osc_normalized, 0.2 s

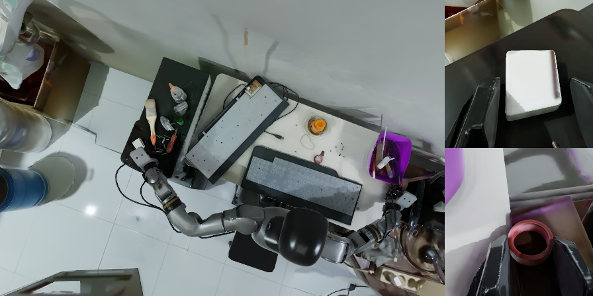R 308 -421 13, 87 -15 -47, -17 -99 0, 28. L 88 589 145, 53 72 -46, 81 -59 1, 45. Camera 75 248 1243, 10 5 -99, 35 -94 -1

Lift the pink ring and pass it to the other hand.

[0.001, 0.002, -0.001, 0.000, 0.000, 0.000, 1.00, 0.004, -0.003, 0.001, -0.002, -0.005, -0.008, -0.12]
